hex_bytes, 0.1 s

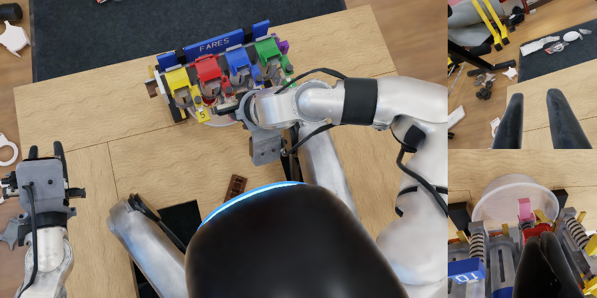R 20 604 213, -33 90 29, -91 -22 -34, 0. L -276 517 114, -28 26 92, 90 40 16, 21. Camera 942, 0 97 22, 100 0 0

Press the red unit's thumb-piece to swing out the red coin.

8077FD80B800800800FFF800800800800800800C0B
